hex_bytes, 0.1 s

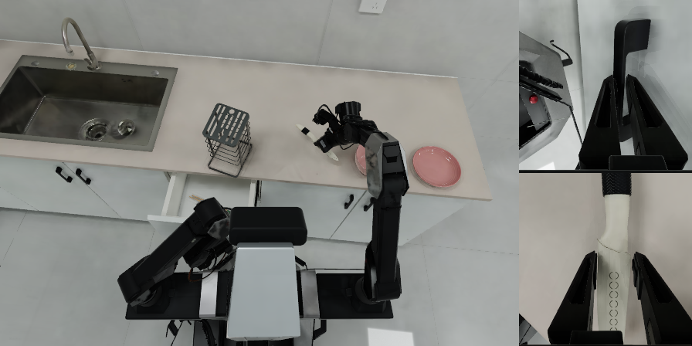R 233 916 631, -38 83 42, 73 -1 68, 27. L -186 1116 324, -17 81 55, 7 -55 83, 8. Camera 988, 2 88 48, 100 -2 0

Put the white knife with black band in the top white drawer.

7EF7887FD8068167D6FFF800800800800800800FFF
